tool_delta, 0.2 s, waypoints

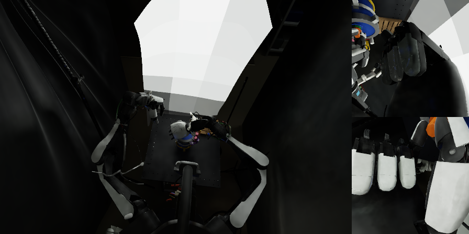R 60 995 573, 14 99 3, 97 -14 19, 14, tips 39 92 66, 41 52 71, 22 74 4, 36 74 -10, 49 73 -28. L -76 904 609, 43 77 -47, 27 39 88, 65, tips 22 -116 86, 21 -25 88, 23 -73 23, 40 -70 13, 57 -68 2. Camera 1168, 2 83 56, 100 -3 0

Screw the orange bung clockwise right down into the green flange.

R500501500500496523486 L500500500500500500505t500501500i500499500
